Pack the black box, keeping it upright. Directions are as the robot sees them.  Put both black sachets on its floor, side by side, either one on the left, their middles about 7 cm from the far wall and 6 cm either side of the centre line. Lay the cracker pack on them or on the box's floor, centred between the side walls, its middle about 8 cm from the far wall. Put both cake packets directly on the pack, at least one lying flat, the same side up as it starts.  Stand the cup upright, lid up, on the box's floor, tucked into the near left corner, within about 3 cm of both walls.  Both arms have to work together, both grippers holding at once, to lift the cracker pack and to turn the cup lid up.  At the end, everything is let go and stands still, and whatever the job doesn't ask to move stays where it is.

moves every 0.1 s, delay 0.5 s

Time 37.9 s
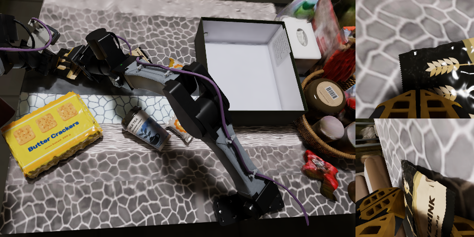C567 R442674364425553539549585478038 L427680373534577553589492454000

R493504494501497505490 L498521489492499501500
R493502494501497505490 L496506492494499501500
R492499494501497505490 L493491496496499501500
R492497495501497505490 L493489497497499501500
R492495495501497505491 L492476501499500501500
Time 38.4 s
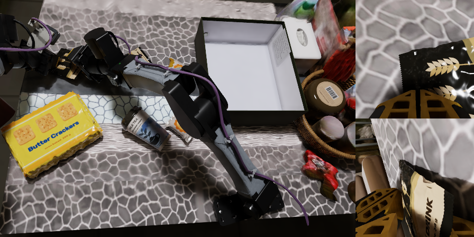C567 R442675364425555538550584477032 L427680373534577553589492454000

R491492495501497504492 L488463505502500501500
R492493494500497503493 L487458507504500501500
R497489493499497503494 L484451502505501501500
R500484491499497502495 L482447493505501500500
R501485491499497502495 L485448492506502500500
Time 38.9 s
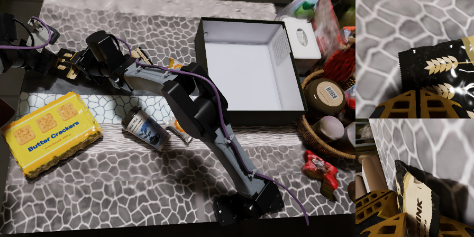C567 R442676363425554538549584478016 L427679372534579551589491455000

R504482491498497501495 L485440485508503500500
R507480492498497501495 L487433478510504501500
R510477491498497501505 L487431470510504501500
R511466492498497501500 L484427465511504501500
R511453494498498502500 L481427462511504501500
